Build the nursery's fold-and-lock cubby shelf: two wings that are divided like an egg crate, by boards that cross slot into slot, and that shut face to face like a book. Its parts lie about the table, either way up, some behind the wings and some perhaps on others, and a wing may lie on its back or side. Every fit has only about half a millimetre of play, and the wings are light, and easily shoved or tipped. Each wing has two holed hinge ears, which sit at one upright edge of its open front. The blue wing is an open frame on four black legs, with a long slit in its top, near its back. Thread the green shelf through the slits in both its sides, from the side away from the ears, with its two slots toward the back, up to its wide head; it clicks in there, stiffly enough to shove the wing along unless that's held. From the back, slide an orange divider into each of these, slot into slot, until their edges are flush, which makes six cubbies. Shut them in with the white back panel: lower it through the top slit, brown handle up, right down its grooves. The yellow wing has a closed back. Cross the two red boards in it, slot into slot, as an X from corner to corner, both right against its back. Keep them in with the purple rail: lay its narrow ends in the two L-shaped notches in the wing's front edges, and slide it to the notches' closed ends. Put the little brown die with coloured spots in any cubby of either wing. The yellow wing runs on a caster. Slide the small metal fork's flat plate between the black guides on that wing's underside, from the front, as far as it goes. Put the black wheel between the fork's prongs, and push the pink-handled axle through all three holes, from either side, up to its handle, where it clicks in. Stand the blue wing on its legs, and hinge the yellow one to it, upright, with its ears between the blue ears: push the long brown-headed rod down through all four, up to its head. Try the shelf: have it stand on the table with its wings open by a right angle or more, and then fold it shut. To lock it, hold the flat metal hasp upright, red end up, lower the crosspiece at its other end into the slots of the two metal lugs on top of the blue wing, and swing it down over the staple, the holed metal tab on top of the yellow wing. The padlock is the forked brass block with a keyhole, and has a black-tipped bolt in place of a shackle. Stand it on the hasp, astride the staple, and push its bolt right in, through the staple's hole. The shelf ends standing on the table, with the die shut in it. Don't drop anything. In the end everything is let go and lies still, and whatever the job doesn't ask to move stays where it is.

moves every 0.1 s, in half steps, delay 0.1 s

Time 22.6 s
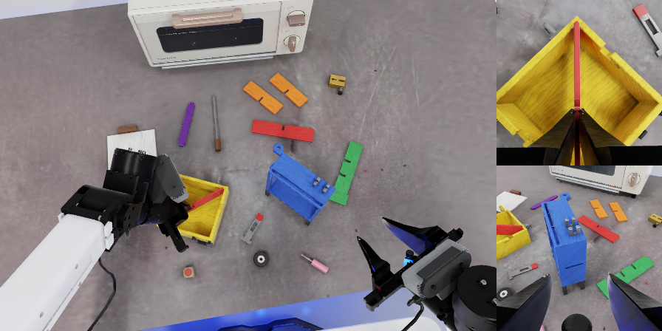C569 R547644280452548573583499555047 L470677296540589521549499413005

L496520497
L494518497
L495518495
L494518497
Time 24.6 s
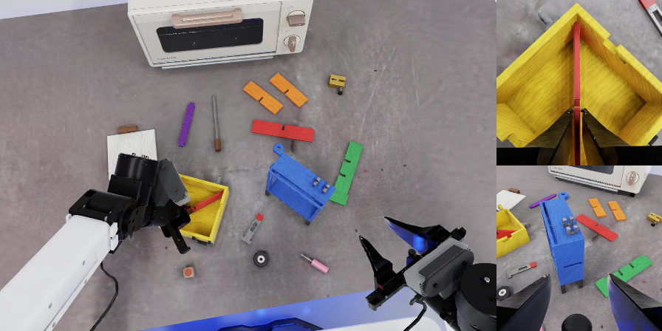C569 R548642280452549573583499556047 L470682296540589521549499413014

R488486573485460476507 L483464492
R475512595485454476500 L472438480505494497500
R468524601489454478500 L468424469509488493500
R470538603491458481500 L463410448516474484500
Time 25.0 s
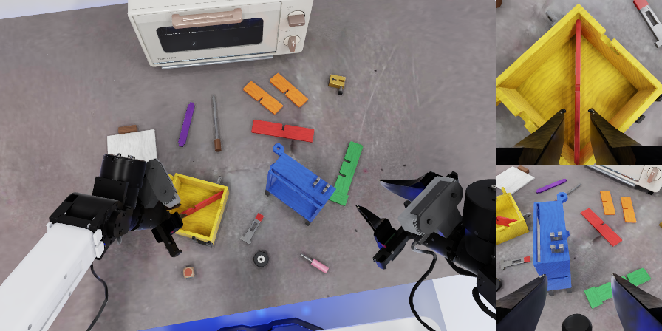C569 R547642295446563556570496572054 L466674293540588524551501414021

R472544603493460481500 L461402432523462477500
R474556599493462481500 L464396424528454472500
R475562595491464481500 L468398423530450470500
R476572589488466482500 L470406423533448468500
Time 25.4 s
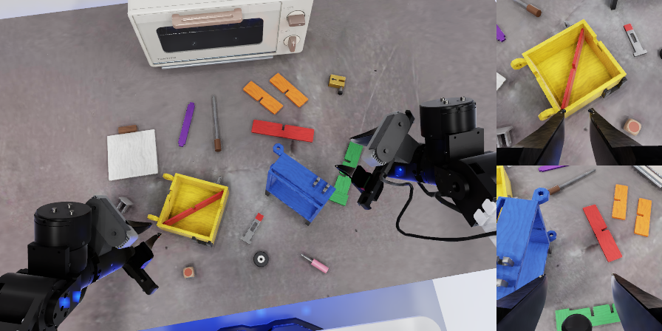C569 R542652316444574538550494586054 L459655279543577548570506429021

R476578584488466484500 L466414425532444470500
R475586575488466484500 L471438444528448472500
R474588569488468484500 L475462458524452475500
R477584549488474486500 L486494486517466482500
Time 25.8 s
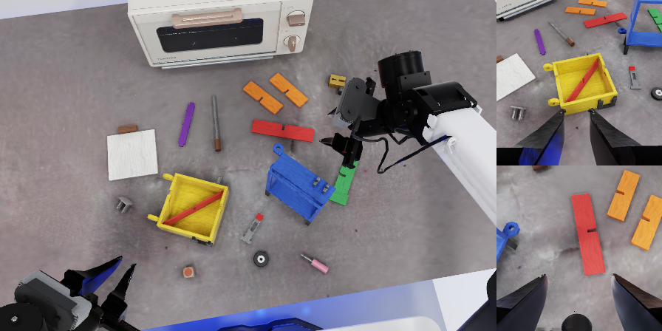C569 R538667334447582522532495595054 L454641265536556575589503455021

R478580531489478488500 L491508509514474488500
R482562514491484493500 L494504511509486491500
R487548504493490495500 L495488507509492495500
R492526499496494497500 L497484504508496497500
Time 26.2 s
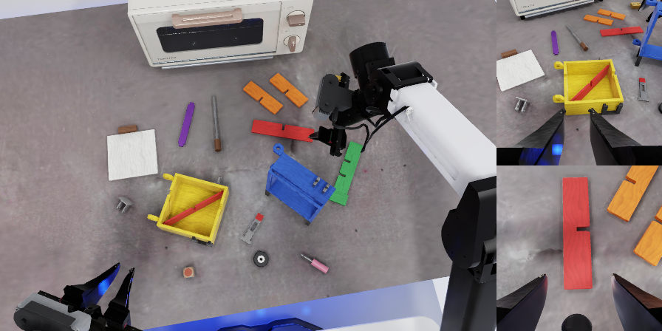C569 R534680341450586512520497598054 L453644264529551581594499467021

R495514495 L497488504506498499500
R497510495 L495490503
R499510496 L496490501
R499510494 L500492500
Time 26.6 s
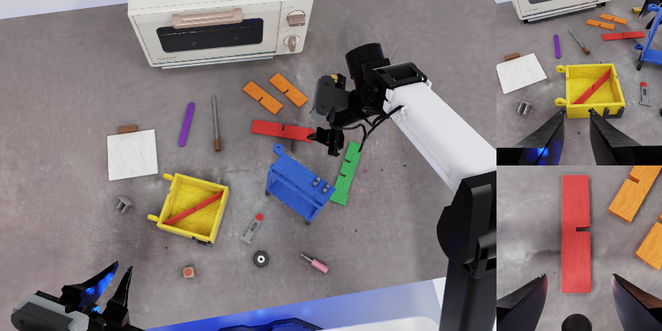C569 R534681341451586512519497598054 L453643265528549582595499468021

R499510494 L500496502
R499508494
R499506496
R498502498
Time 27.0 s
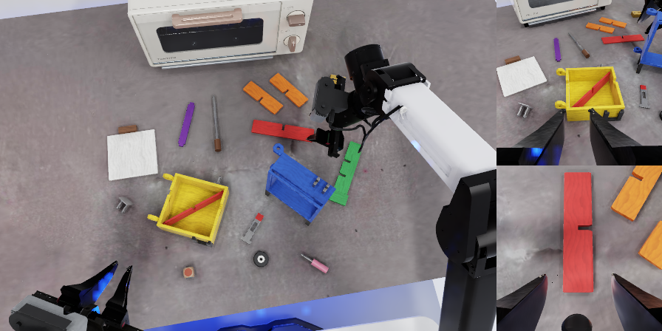C569 R534682341451587511518498598054 L453642265529548583595499468021

hold
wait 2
R494512501
R490522503
R490522501
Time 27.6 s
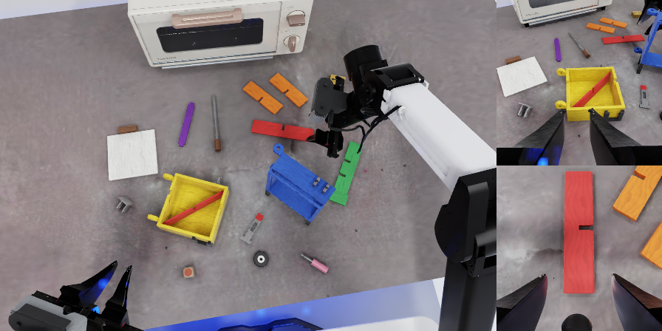C569 R533683341451587510518498598054 L453642265529548583595499468021

R494520499
R496516501
R496518501
R496514499
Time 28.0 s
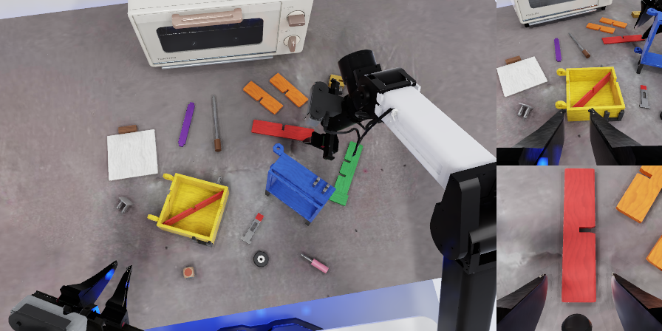C569 R532686341451586510517498599054 L453642265529548583595499468021

R498514500
R498516502
R496520501
R496514499
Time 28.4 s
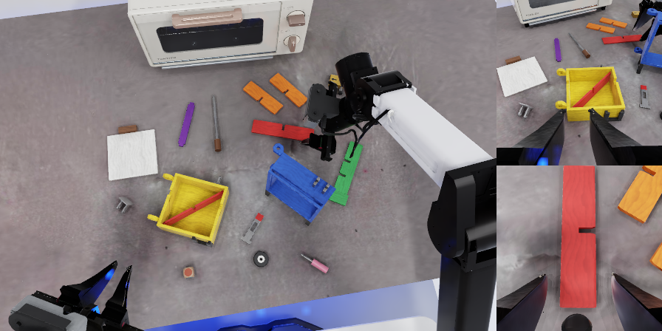C569 R531689341451586510517498599054 L453642265529548583595499468021

R498506498
hold
R502504500
R502502500498502500465
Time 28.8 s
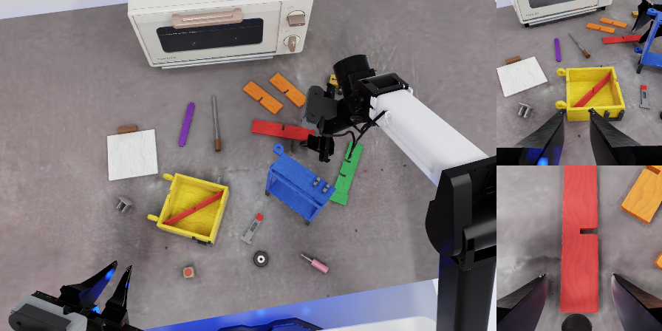C569 R531690341451586510517498599054 L453642265529548583595499468021

R502502500498502500465
R502502500500502498479
R502502500500502498489
R502502500500500498489
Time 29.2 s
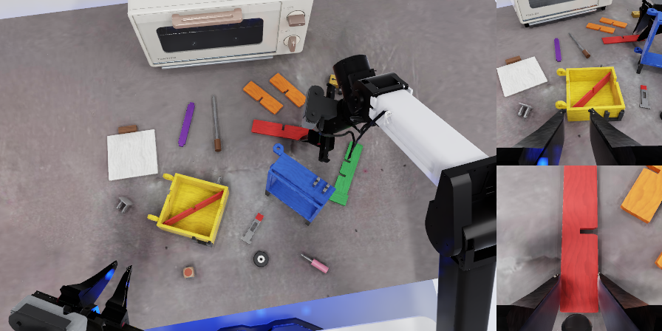C569 R530690341450586510518499598031 L453642265529548583595499468021

R502502500500500498489
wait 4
R502482500 L502482498493496495500
R500464498498502502490 L503466496487492488500
R493428491491508507490 L518458517475484476507
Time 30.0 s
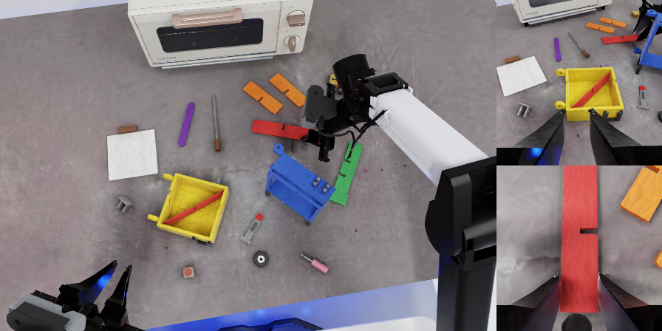C569 R531689341452587510518499598031 L453640265529549582595497469021

R482394487486514514490 L533462539462478467507
R465370473477520523490 L544470563457474460500
R455368458468526526490 L550474576455472458500
R447372444460530529490 L557482583454472455500
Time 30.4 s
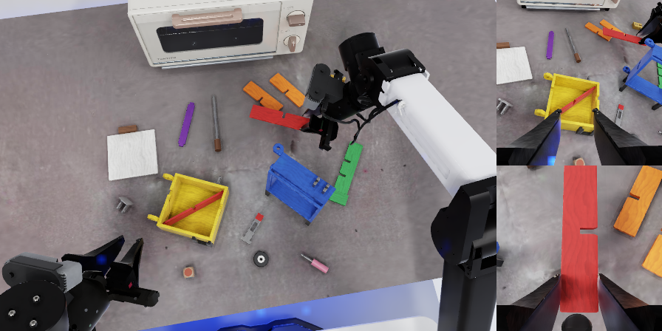C569 R528671338448585507528510595031 L460632275529561574595473485027

R444374440457532530490 L561484585454472455500
R438380437453536532490 L563490585454474455500
R434386434451538534490 L563492585452472455500
R428404434451540536490 L563498585451472457500
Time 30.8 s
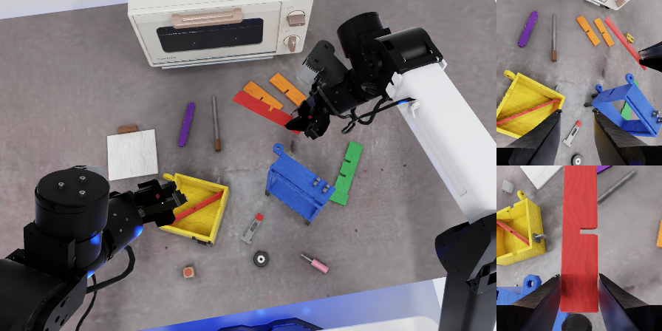C569 R518650328436576498544539581031 L472628294537571560584447512027

R428422436451540536490 L565506586451472457500
R426458451457536532490 L559514573459476464500
R426484468464532529490 L552524560464480469500
R441500486477522521490 L537526537472486480500
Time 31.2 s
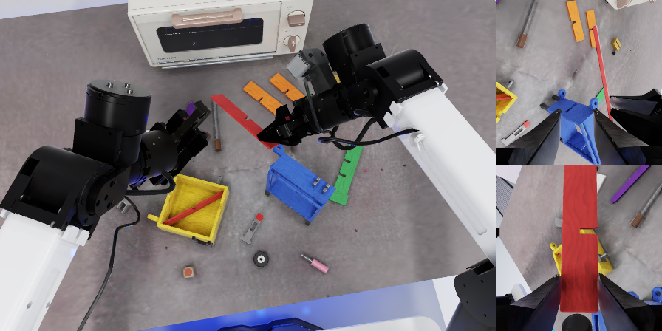C569 R504641316423563495552567552031 L484629311547575547565435539027

R456502498488512516490 L526526520482492487500
R477492503498504512490 L513518506491496495500
R492484503503500508490 L508508499
R496484499503498506490 L504504499
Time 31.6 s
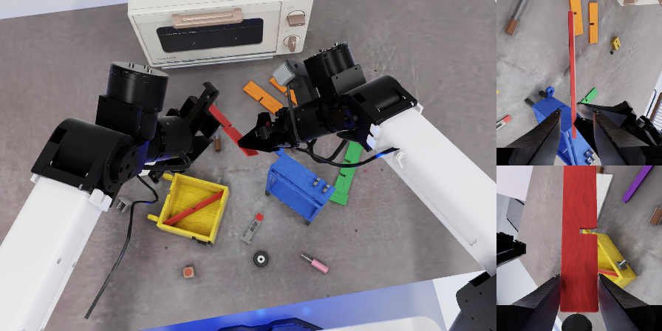C569 R498644315419559497552575541031 L488632315550575542558434549027

R496484497503498506490 L504506499
R496484499503498506490 L502506498
R496482499503498506490 L502506498
R498486500 L502504498
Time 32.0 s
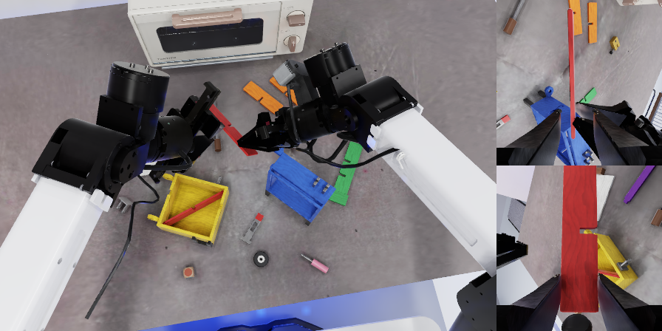C569 R498643315418558497551575541031 L488632315550575542557434549027

R498490500 L502504498
R500494502
hold
hold
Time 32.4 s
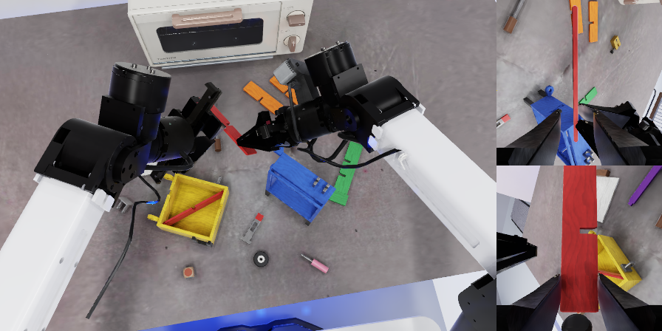C569 R497642315417556497550576542031 L489632315550576542558435549027

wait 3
L507510505498500500500
L513520510496500501500
L513520508
L509514507
L507510509
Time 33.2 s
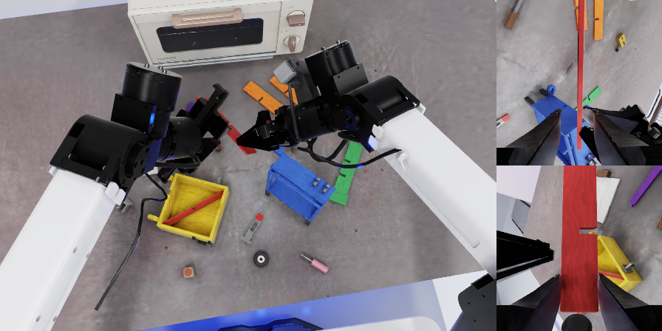C569 R497642315417556497550576543031 L491636316550577539558436551027

L507514511
L505510509
L503508508
L505510511
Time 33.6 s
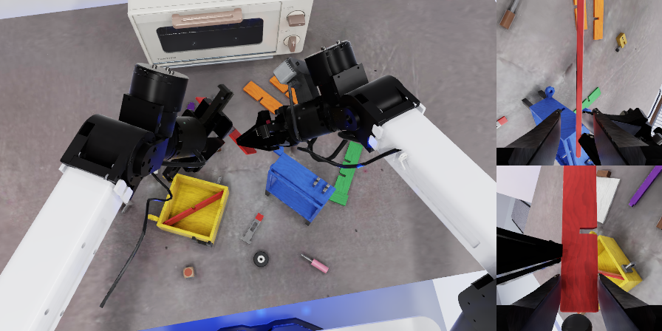C569 R497642315417556497550576543031 L492638317550577539558436551027

L505514511
L503510508
L499502506
hold
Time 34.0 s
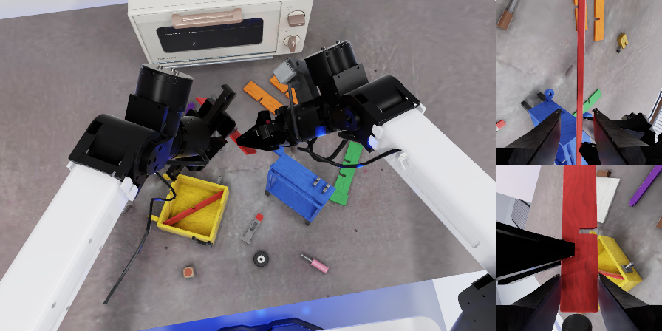C569 R497642315417556497550576543031 L493639318550577539558436551027

L499500504502500502473
L499500504502500502473
L498500502500500502488
hold
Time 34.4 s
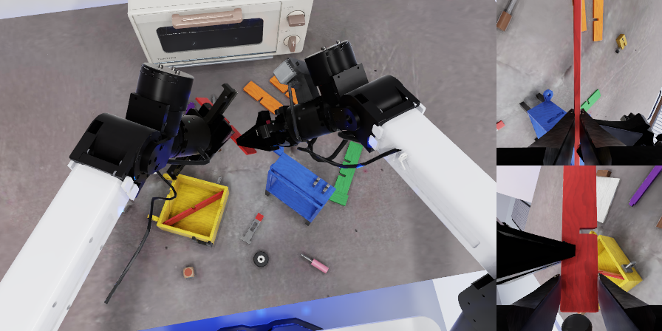C569 R497642315417556497550576542031 L493639318550577540558436550004

hold
hold
hold
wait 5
R500502500500500498518
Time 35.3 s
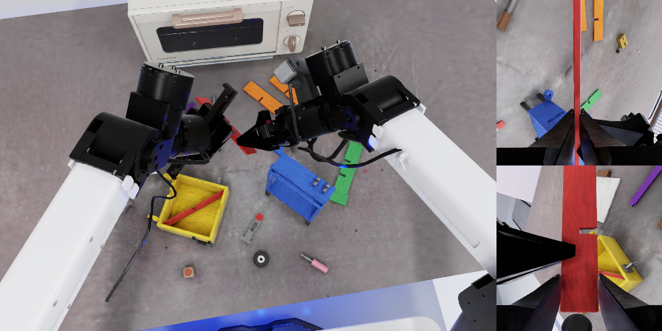C569 R497641315417556496550576542031 L493639318550577539558436550004

R500502500500500498518
R500502500500500500512
L506498499
L506498499
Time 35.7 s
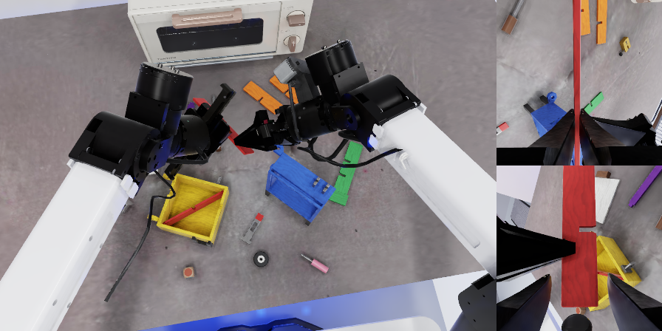C569 R497641315417556497550575543047 L492640318549578540559437551004

L506496499
L506496499
R516490500 L504498499
R532478500 L502498498
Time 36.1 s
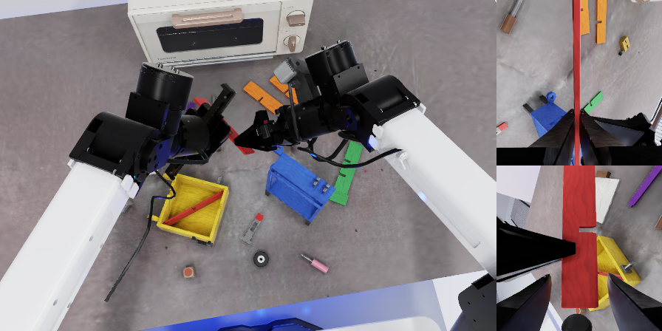C569 R497642315418556497550575543048 L493640318549578540559437551004

R558462492506502497500 L488488484497502506497
R575450484517506496500 L474476470492504511497
R589460458532510488500 L452504441480510530497
R595480440543516482500 L433542418467512546497
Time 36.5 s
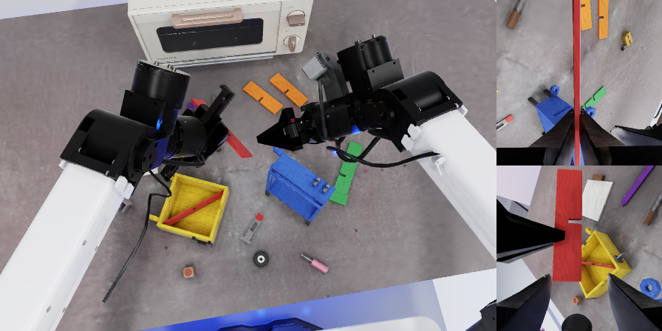C569 R509636313419558503553572545048 L491637315547581536563441551004

R594490430551518479500 L430588406460516557497
R591494428553518479500 L438606407460518559497
R587500425554520477500 L450612422465516552497
R585502423556522477500 L456608439470514544497
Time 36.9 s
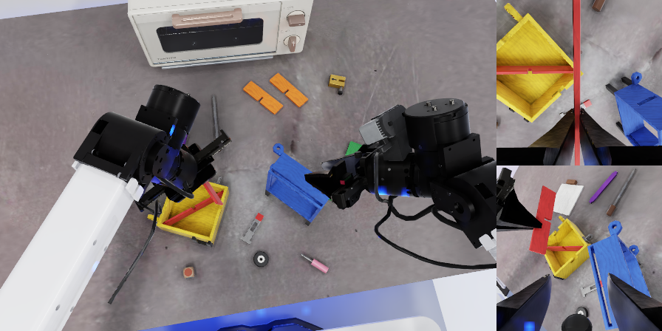C569 R527635297429564530567548557048 L480652299520597512582477553004

R585508425558522478500 L471586464481508532497
R583512427558522478500 L481568479489506523497
R566522447549520479500 L489542494496502512497
R551530465543520482500 L492530499497500506497
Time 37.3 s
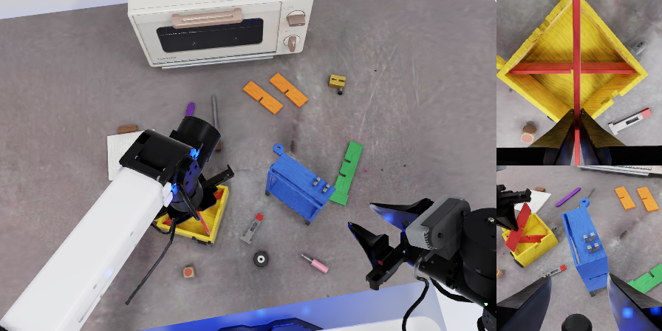C569 R543637282443557560579517560048 L476667292503600499587497549004

R528532490530514488500 L494516499
R513524506521510493500 L492508499
R503508510512506500500 L492502497
R503494506508504501500 L492502497
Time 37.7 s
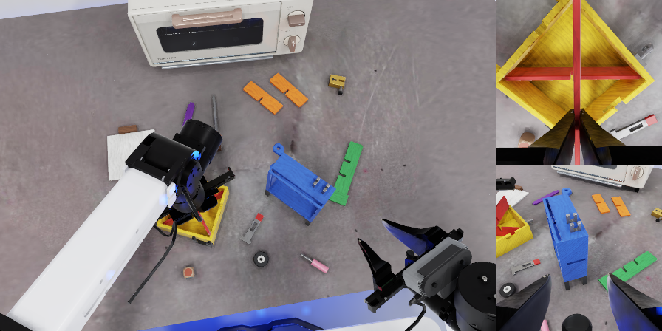C569 R548645279452550572583500556048 L476670293503600499587498549004

R501490504506502503500 L492502497
R502492500 L492502497
R502494500 L492502497
R502494500 L494502497
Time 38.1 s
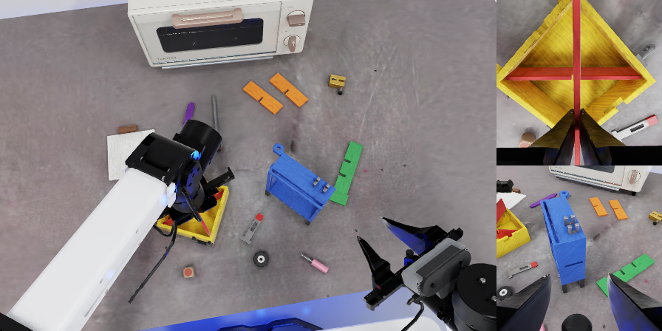C569 R548644280452549573584500555048 L476670292502600499587498549004

R502496500
hold
hold
hold
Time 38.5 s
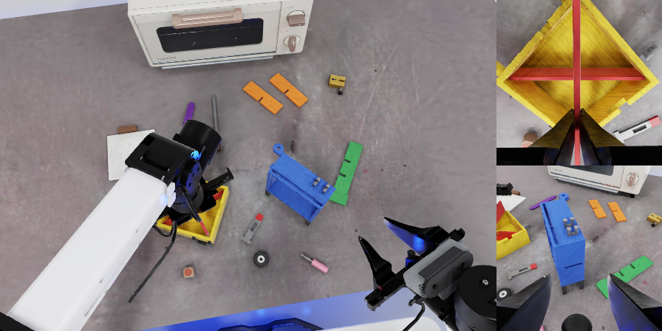C569 R548644280452548574584499555048 L475670292502600499587499549004

hold
L500500500502500502497
L500500502506500503496
L502500502508500503497
L503496505508500503497
L503498505508502503496
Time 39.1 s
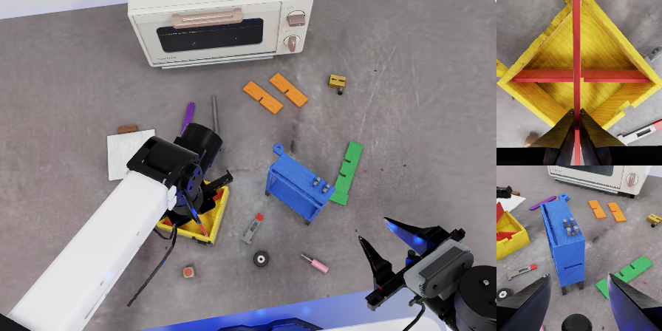C569 R548644280452548574584499555048 L475671292499600500587501549004

L503502505508502503497
L506504503
L506506501
L506502499
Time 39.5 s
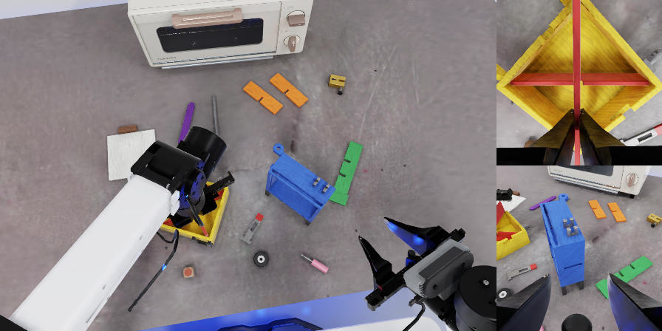C569 R548644280452548574584499555048 L475672292497600503587501549004

L506498497
L506498497498500498497
L505498497
L505500497497500495496
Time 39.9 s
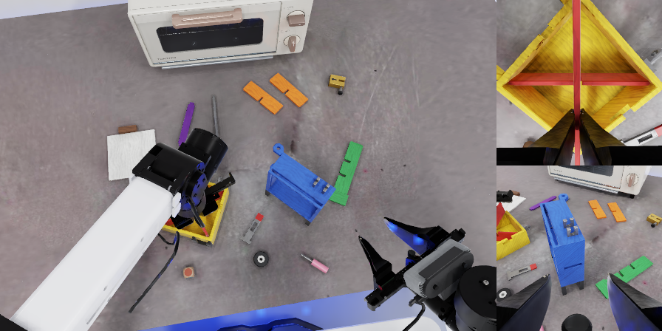C569 R548644280452548574584499555048 L475672292497600503587501549004

L505500497495500495497
L504500499495500495496
L505502497495500495497
L505504497495502495496
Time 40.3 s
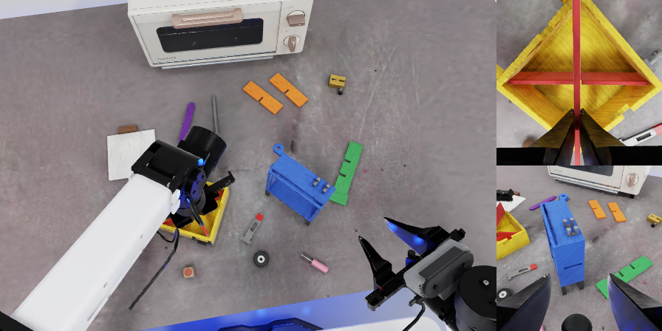C569 R548644280452548574584499555048 L475672292498600502587501550004

L502504498495502495497
L502506498495500495497
L504510499494500497496
L504510499
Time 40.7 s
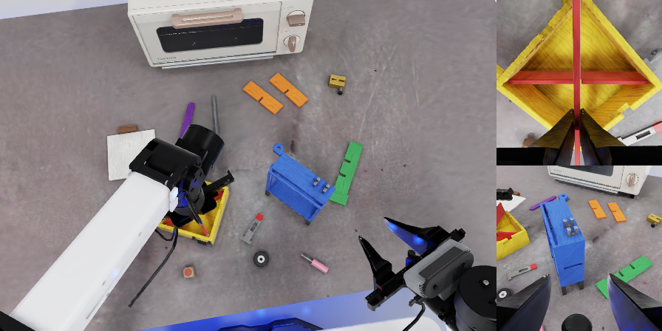C569 R548644280452548574584499555048 L475672292499600500587500549005

L502508500
L502504500
L502504500
L502504500
L502504500
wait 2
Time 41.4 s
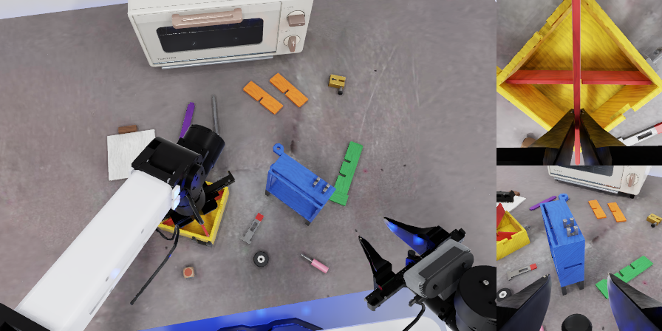C569 R548644280452548574584499555048 L475673292500600499587501549005

hold
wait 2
L500494500500500498496
L498486500498500498497
L500482502497500495496
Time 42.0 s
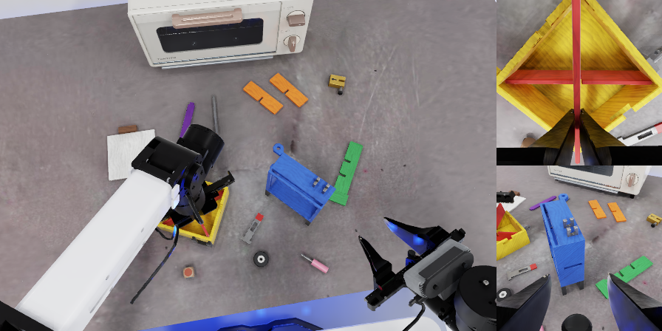C569 R548644280452548574584499555048 L476673292501600498587500549005

L498480500497502495496
L496490497
L496496499
L498502500
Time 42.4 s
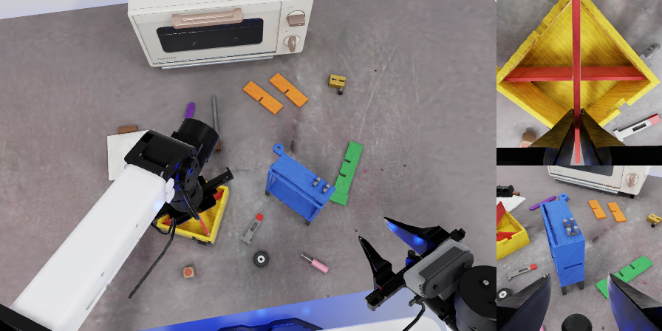C569 R548644280452548574584499555048 L476671292504600496587498548005

L498504498
L501502496
L503498496
L503496496500500500496
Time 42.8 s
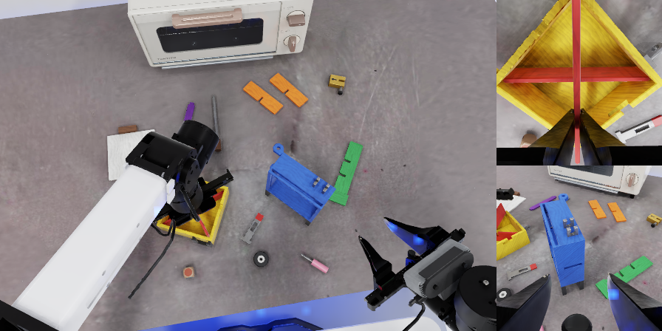C569 R548644280452548574584499555048 L476673292504600495588499548005

L500496498
L500496498498498500496
L500496498496498497496
L500498498
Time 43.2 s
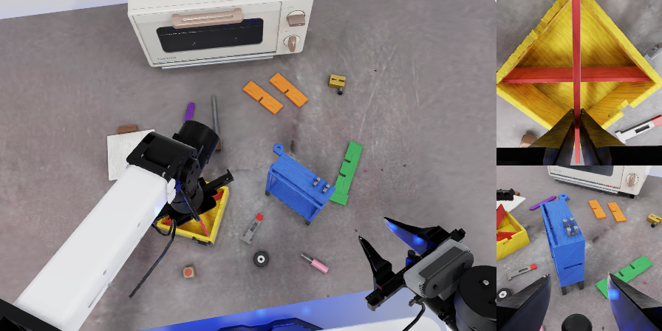C569 R548644280452548574584499555048 L476673292505600495588499548005

L500498498496500497496
L500500498494500499496
L498500498494500497496
L498504500
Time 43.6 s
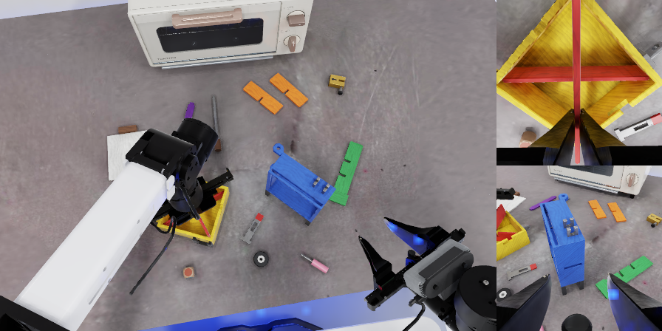C569 R548644280452548574584499555048 L476672292506600493587499549005

L498508500
L498506500
L498504500
hold
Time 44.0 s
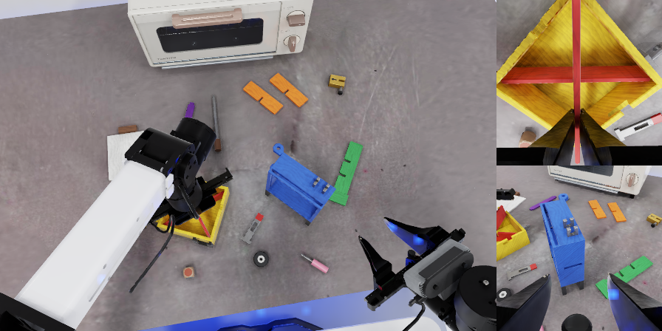C569 R548644280452548574584499555048 L476673292507599492587498549005

hold
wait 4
L500506500
L500512498
L500516500
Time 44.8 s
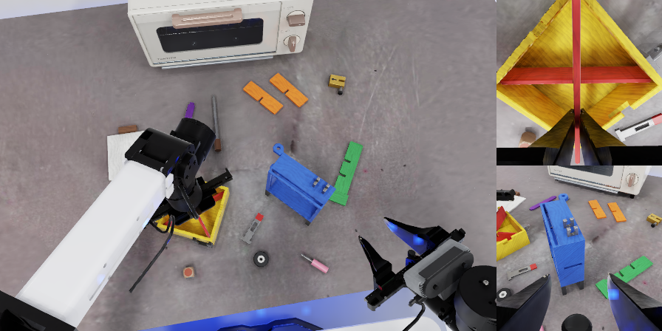C569 R548644280452548574584499555048 L476674292507599491587498549005

L502514502
L502512502
L502512502500498500496
L502514502
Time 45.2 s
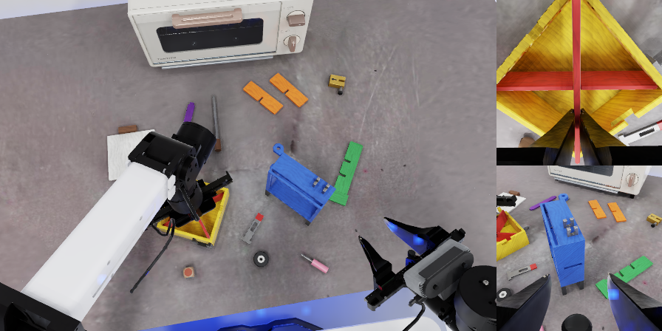C569 R548644280452548574584499555048 L476677291507599490587499549005

L502512502
L501510504
L501512504
L501512504
